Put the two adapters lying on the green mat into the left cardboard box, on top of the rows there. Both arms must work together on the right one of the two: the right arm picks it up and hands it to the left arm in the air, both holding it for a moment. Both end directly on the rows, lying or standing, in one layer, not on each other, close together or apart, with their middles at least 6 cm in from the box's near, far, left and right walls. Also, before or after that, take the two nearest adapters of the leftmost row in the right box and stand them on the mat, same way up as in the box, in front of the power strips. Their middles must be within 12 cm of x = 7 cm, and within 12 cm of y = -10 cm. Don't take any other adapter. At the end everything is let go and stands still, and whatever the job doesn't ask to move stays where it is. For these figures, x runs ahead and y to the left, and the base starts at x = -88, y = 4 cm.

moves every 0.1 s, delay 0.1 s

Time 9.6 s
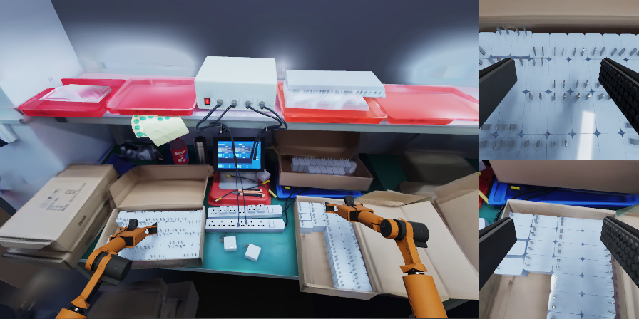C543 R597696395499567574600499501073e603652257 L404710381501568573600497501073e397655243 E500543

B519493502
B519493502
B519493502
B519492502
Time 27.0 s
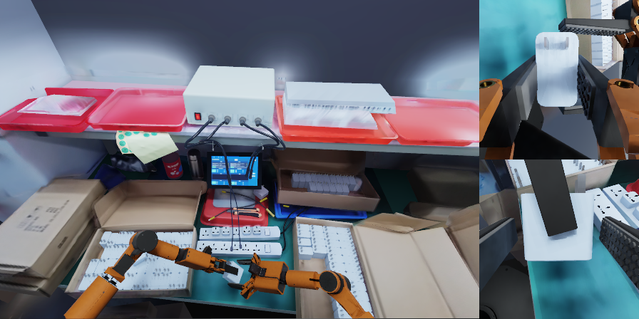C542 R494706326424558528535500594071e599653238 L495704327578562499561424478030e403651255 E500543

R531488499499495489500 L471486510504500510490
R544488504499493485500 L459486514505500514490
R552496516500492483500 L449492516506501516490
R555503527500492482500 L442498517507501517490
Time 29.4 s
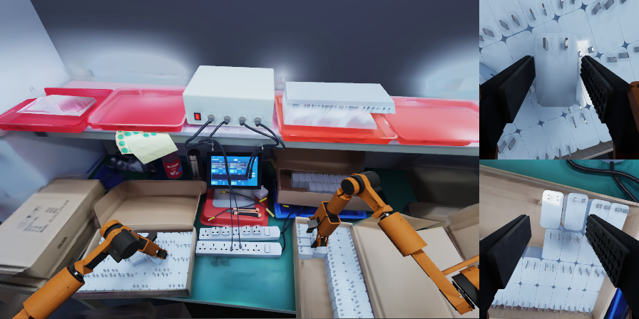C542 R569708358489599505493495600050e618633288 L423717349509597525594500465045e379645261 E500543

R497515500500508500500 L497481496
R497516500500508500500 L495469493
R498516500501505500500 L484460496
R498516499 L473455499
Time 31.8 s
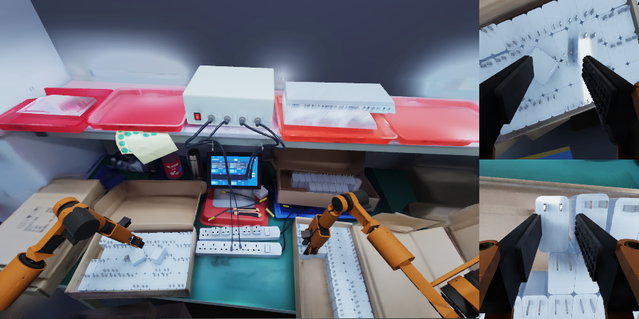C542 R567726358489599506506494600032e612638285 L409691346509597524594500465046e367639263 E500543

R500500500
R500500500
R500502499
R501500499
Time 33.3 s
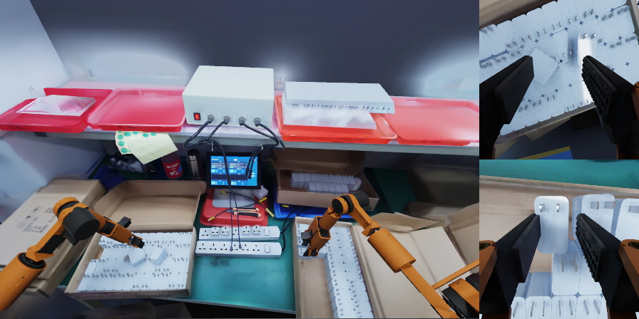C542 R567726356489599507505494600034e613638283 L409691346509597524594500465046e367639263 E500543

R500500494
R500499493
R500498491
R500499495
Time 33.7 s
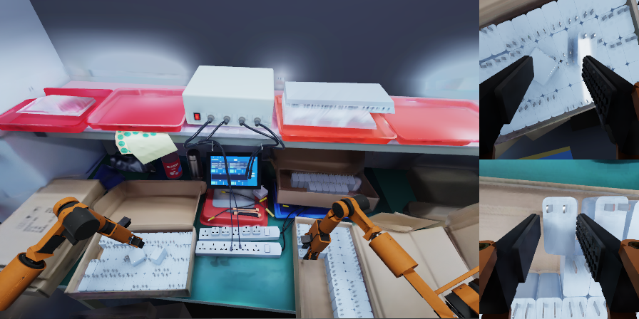C543 R566726353489599506505494600034e614639281 L409691346509597524594500465046e367639263 E500543

hold
hold
hold
R500502499500500500506
R500504499500500500506
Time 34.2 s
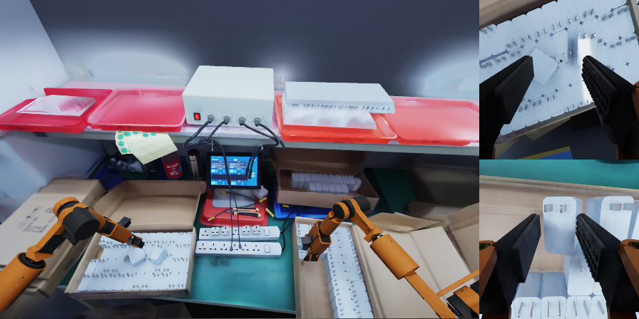C543 R566726352489599506505494600034e614640280 L409691346509597524594500465046e367639263 E500543

R500504499500500499505
R500503499
R500503500
R500504501
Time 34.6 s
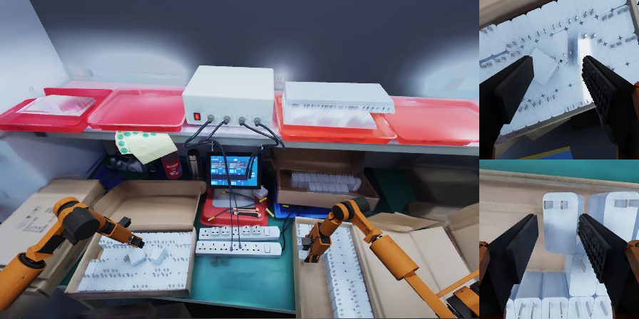C543 R567728352490599506506494600038e614640280 L409691346509597524594500465046e367639263 E500543

R500504502
R500503502
R500503501
R500504501
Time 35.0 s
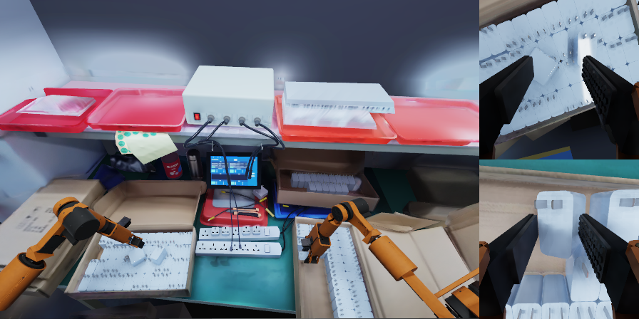C542 R567730352490599506506495600038e614640280 L409691346509597524594500465046e367639263 E500543

R500504502
R499503501
hold
hold
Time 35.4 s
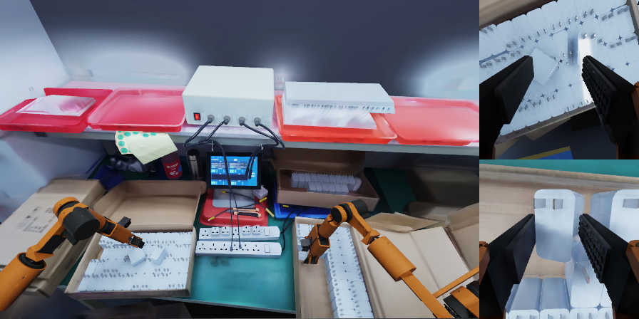C542 R567731352490599506506495600038e613640280 L409691346509597524594500465046e367639263 E500543

hold
hold
R500500500500500500483
R500500501500500500483
R500500500500500500486
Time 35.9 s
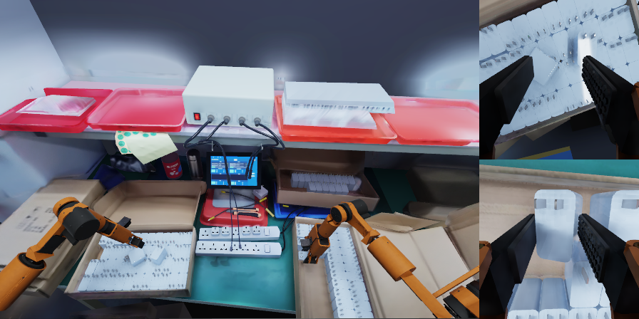C542 R567731352490599506506494600036e613640280 L409691346509597524594500465046e367639263 E500543

R500500500500500500488
R500500500500500500488
R500500500500500500489
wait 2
R500493498
R500486496
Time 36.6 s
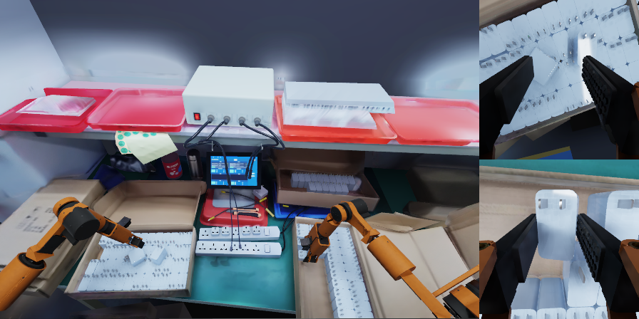C542 R567730352491599506506494600033e613640280 L409691346509597524594500465046e367639263 E500543

R499471490
R500458483499501501490
R497451478
R495448475499500500490
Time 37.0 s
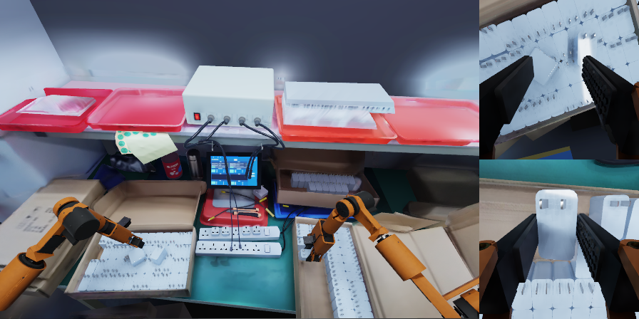C543 R567716347490599506506495600033e617640279 L409691346509597524594500465046e367639263 E500543

R480463481498500500490
R464478488
R447492493499501500490
R436501497
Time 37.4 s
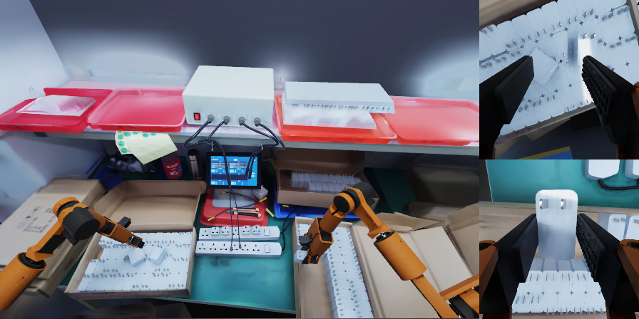C543 R555703339490599503508498600033e612640280 L410691346509597524594500465046e367639263 E500543

R432504498499500501490
R433504498
R432504497499500500490
R431505497499500500490
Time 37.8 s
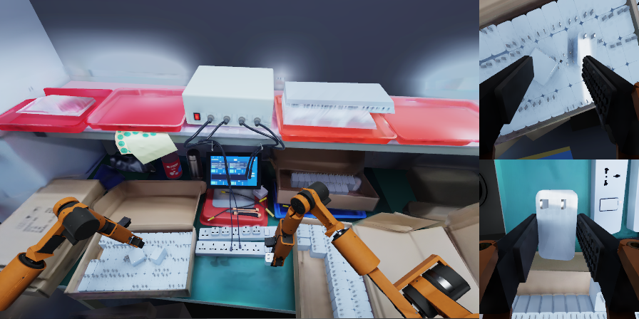C543 R527705337490599501509500600033e591639285 L409691346509597524594500465046e367639263 E500543

R441517497499500501490
R451529496
R469542496
R481550495
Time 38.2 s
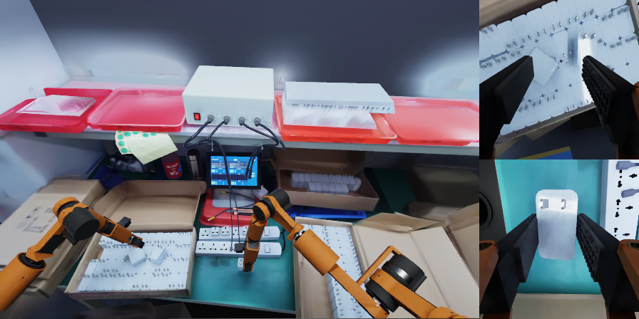C542 R504715337489599500510501600033e572636286 L409691346509597524594500465046e367639263 E500543

R490539496
R495527498
R496517499
R498509499
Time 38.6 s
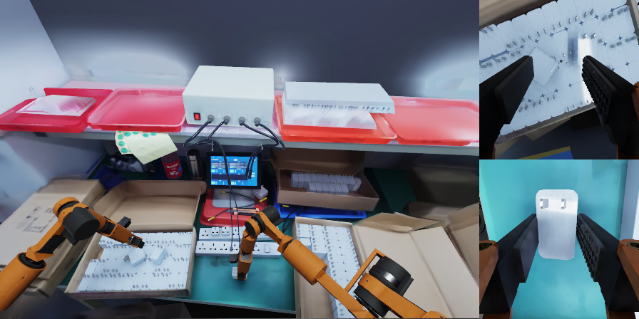C542 R501730335490599500510501600033e566636284 L409691346509597524594500465046e367639263 E500543

R499504500
R499501500
hold
hold
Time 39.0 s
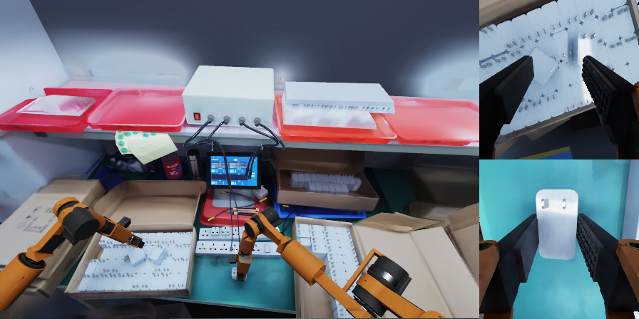C542 R501732336490599501510500600032e566636284 L409691346509597524594500465046e367639263 E500543

hold
R500500500500500500521
R500500500500500500521
R500500500500500500517
hold
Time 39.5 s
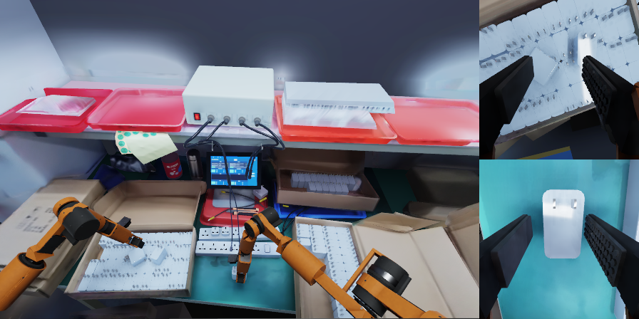C542 R501732336489599501510500600050e566636284 L409691346509597524594500465046e367639263 E500543

hold
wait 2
R500496500
R500492501
R504477502
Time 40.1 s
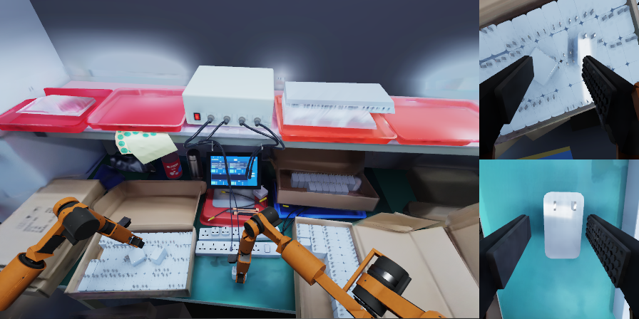C542 R500731336489599501509500600051e566636284 L409691346509597524594500465046e367639263 E500543

R508464503
R518457509
R526452513501501500500
R540468520
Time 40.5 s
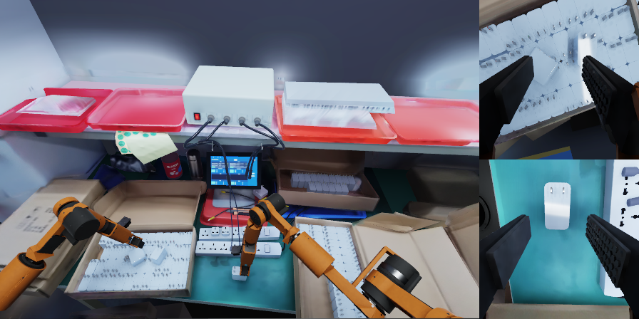C543 R505715338489599501509500600051e573636286 L409691346509597524594500465046e367639263 E500543

R551486524501500499500
R557495527502501499500
R560499529
R561500528
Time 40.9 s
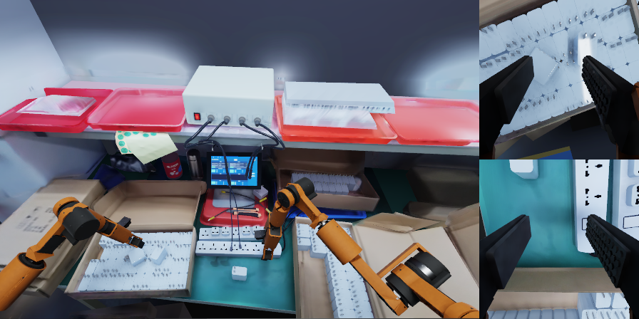C543 R527708348490599503510498599051e587636290 L409691346509597524594500465046e367639263 E500543

R560500528501501500500
R561500529
R561500529502501499500
R553505525
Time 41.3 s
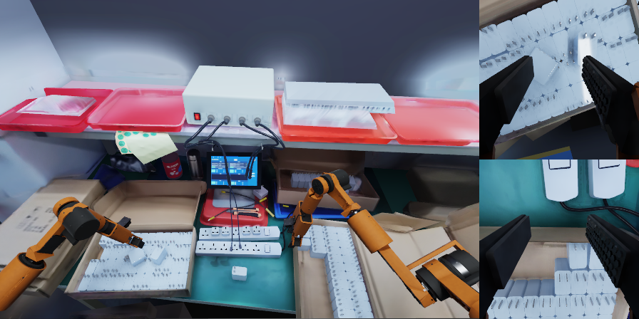C543 R553708360490599504510497599051e602634292 L409691346509597524594500465046e367639263 E500543

R544510521
R527522513
R511532506
R503527501
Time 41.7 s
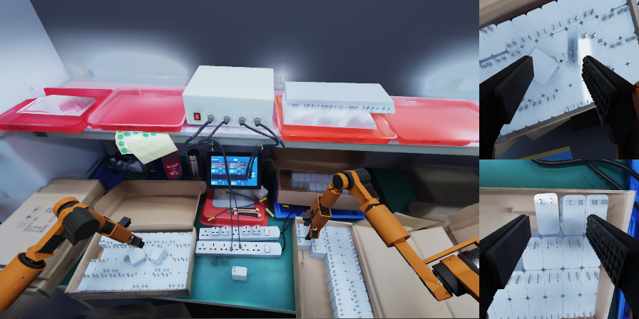C542 R569715369491599506511495599051e609632294 L409691346509597524594500465046e367639263 E500543

R501519499
R500509500
hold
hold
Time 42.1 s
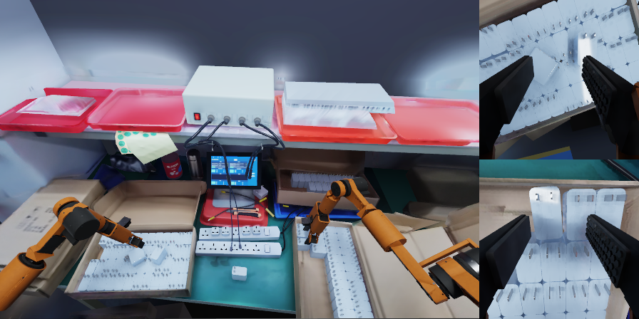C542 R570722369491599506511495599051e608633293 L409691346509597524594500465046e367639263 E500543

hold
hold
R498501499501497500482
R497503499501495500482
R498503499500495500488
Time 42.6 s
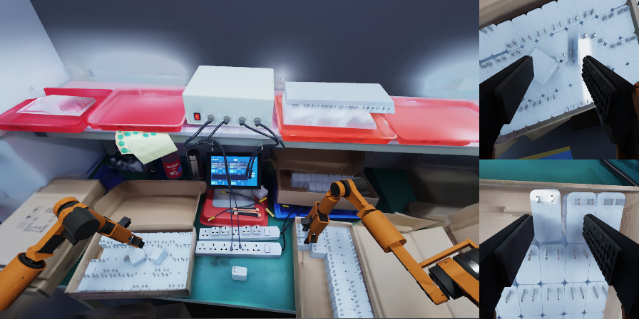C542 R569722369491599506508494600038e608633293 L409691346509597524594500465046e367639263 E500543

R498503499
R497503498
R497503498
R498503499
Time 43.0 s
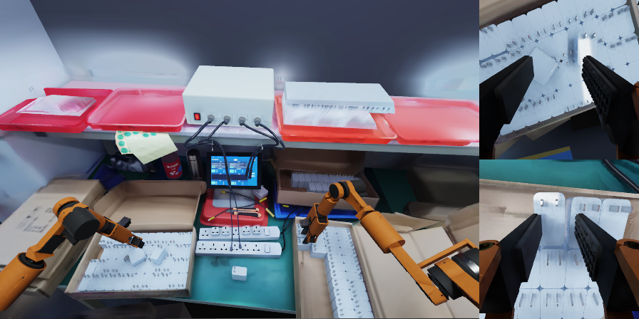C542 R568723368490599506504494600031e607633293 L409691346509597524594500465046e367639263 E500543

R497503499
R497503499
R499504499
R500505499
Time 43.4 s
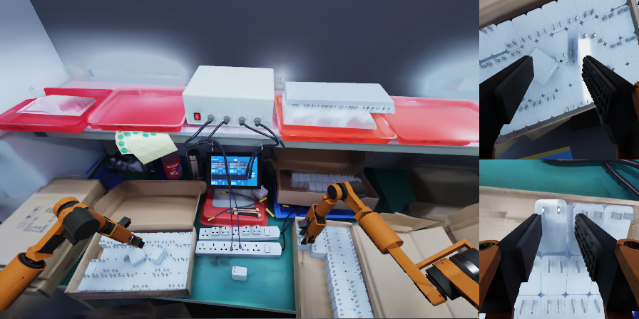C542 R567724368490599506504494600031e606633292 L409691346509597524594500465046e367639263 E500543

R500504500
R500503500
R500504500
R500500500
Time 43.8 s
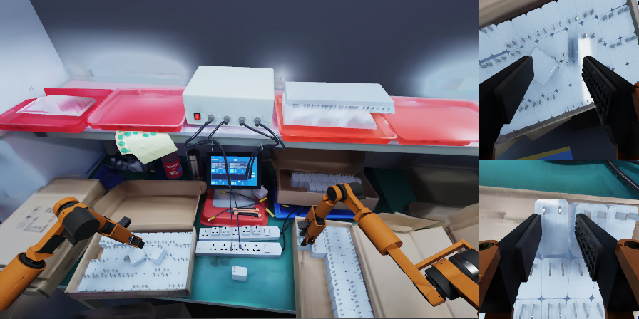C542 R567726368490599506505495600032e606633292 L409691346509597524594500465046e367639263 E500543

R500500500
hold
R500500500
R500499500
R501498499
hold
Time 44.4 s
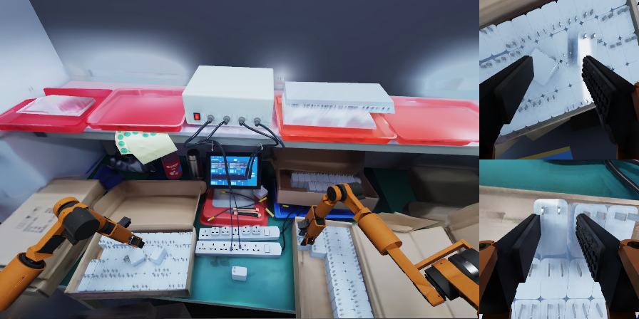C542 R567726368490599506504494600033e606633292 L409691346509597524594500465046e367639263 E500543

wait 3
R499502500
R499503500
R499502498
R499501495
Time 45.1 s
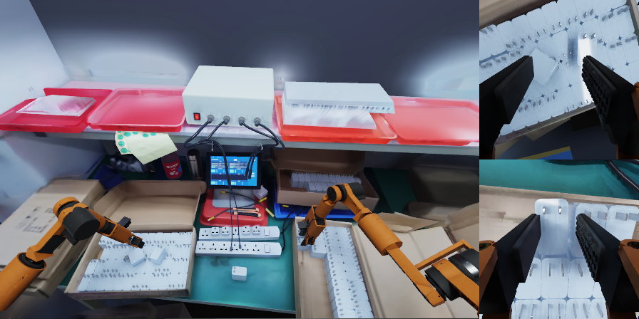C542 R567726367490599506504494600033e606634292 L409691346509597524594500465046e367639263 E500543

R500501494
R500501493
R500500493
R500500493
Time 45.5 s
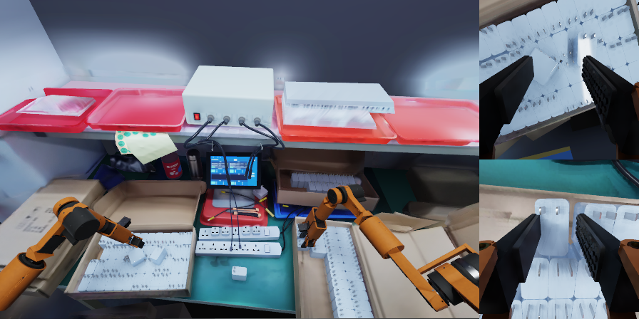C542 R566726365490599506504494600033e607635290 L409691346509597524594500465046e367639263 E500543

R500500492
R500499491
R500499495
hold
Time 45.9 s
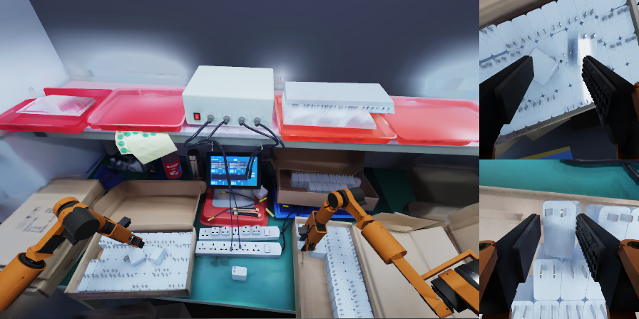C542 R566726362490599506504494600033e608636288 L409691346509597524594500465046e367639263 E500543

hold
hold
R501502499500500500506
R501504499500500500506
R501504499500500501505
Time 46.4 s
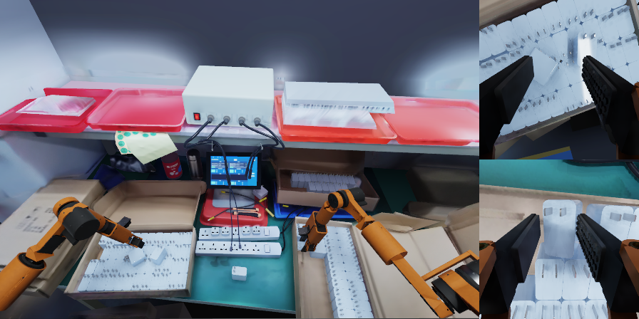C542 R566727361490599506504494600035e609637287 L409691346509597524594500465046e367639263 E500543

R500502499
R500503500
R500504501
R500504501
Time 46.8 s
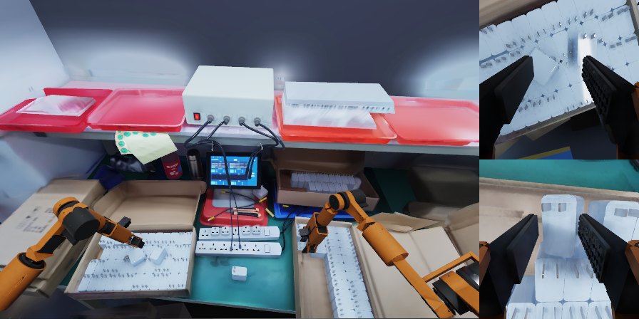C542 R567728361490599506505494600038e609637287 L409691346509597524594500465046e367639263 E500543

R499503502
R499504502
R499504501
R500504501
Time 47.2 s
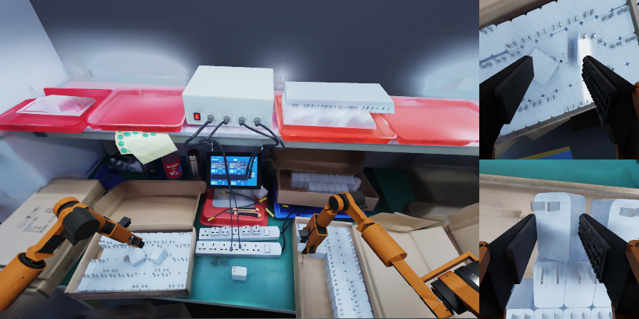C542 R567730361489599506505495600038e608637287 L409691346509597524594500465046e367639263 E500543

R500503501
hold
hold
hold
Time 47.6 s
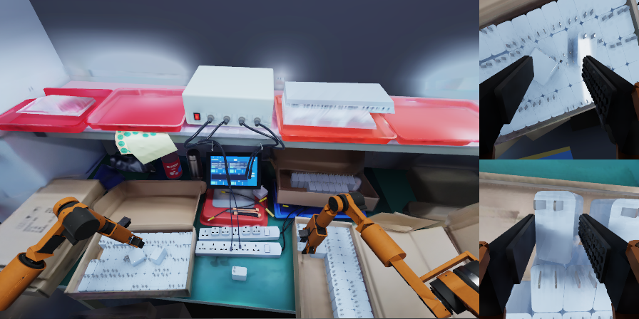C542 R567731362489599506505494600038e608637287 L409691346509597524594500465046e367639263 E500543

hold
R499500500500500500483
R499500500500500500483
R500500501500500500487
R500500500499500500492
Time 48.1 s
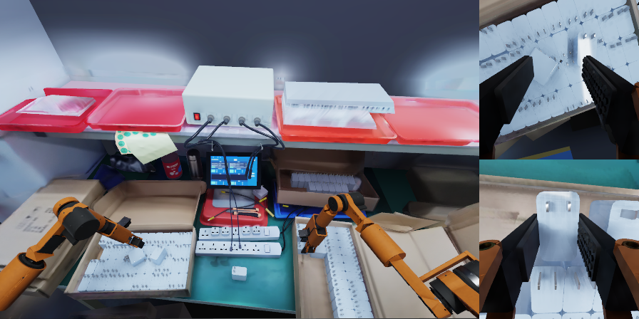C542 R567731362489599506505494600030e608637287 L409691346509597524594500465046e367639263 E500543

R500500500500500499492
R500500500500500500492
hold
hold
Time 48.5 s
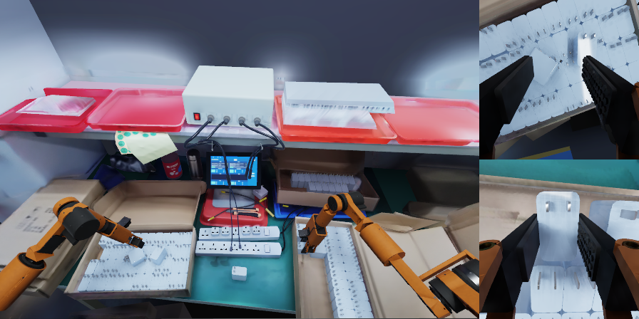C542 R567731362490599506504495600030e608637287 L409691346509597524594500465046e367639263 E500543

R500493498
R500487497
R499473488
R498461480499501500490
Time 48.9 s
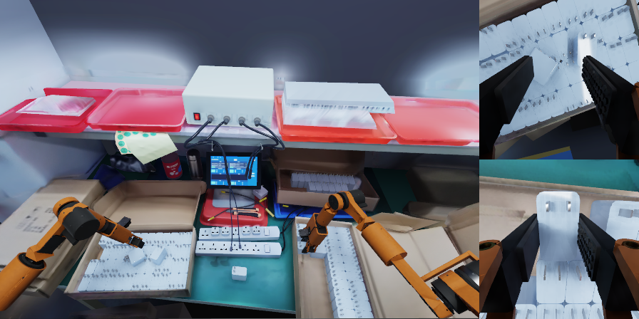C543 R567726360490599505504495600030e609637287 L409691346509597524594500465046e367639263 E500543

R499455472
R497451466499501500490
R484463469498501500490
R472476475
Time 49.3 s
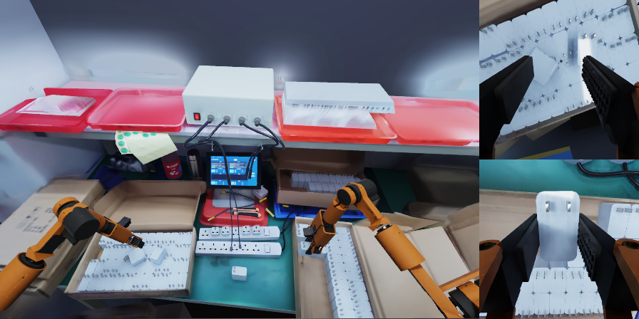C543 R564707348490599504507496600030e614638282 L409691346509597524594500465046e367639263 E500543

R454490480499500500490
R442502484498501500490
R437507486
R437508486499501500490
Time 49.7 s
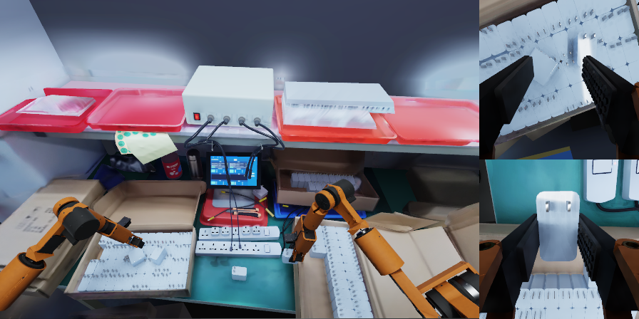C543 R544704340490599502509499600030e603640283 L409691346509597524594500465046e367639263 E500543

R446521487
R457534490
R472543494
R484549495
